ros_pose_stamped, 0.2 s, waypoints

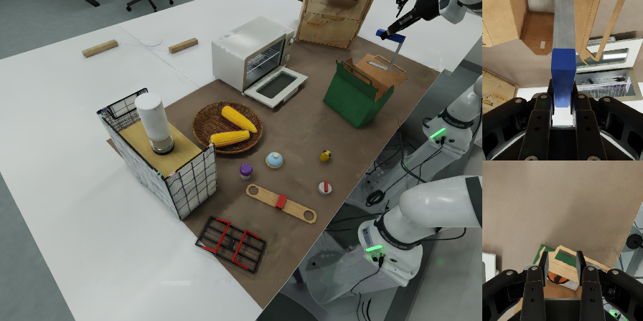R 432 -224 343, 0 0 -100, -98 -22 0, 34. L 408 30 359, 52 -11 -85, 16 99 -2, 17. Camera 241 956 716, 35 -45 -82, -73 -68 6
right_pose: {position: {x: 0.4325, y: -0.2243, z: 0.3427}, orientation: {x: -0.781, y: 0.625, z: -0.002, w: 0.001}}
right_gripper: {position: 0.0344}
left_pose: {position: {x: 0.4078, y: 0.0305, z: 0.3591}, orientation: {x: 0.075, y: 0.958, z: -0.034, w: 0.274}}
left_gripper: {position: 0.0172}

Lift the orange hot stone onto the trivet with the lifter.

right_pose: {position: {x: 0.4326, y: -0.2244, z: 0.3428}, orientation: {x: -0.781, y: 0.625, z: -0.002, w: 0.001}}
right_gripper: {position: 0.0337}
left_pose: {position: {x: 0.4243, y: 0.0778, z: 0.3839}, orientation: {x: 0.048, y: 0.954, z: -0.015, w: 0.294}}
left_gripper: {position: 0.0004}
